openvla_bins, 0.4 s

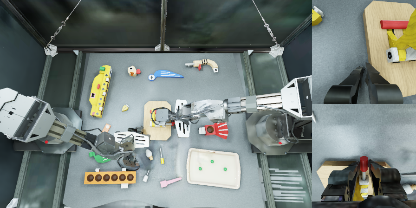R 85 88 807, -25 31 92, 0 95 -32, 14. L -71 111 818, 27 -21 94, 96 5 -26, 0. Camera 828, 0 -32 -95

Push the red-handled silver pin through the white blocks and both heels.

118 128 128 128 127 128 0 128 128 128 128 128 128 0
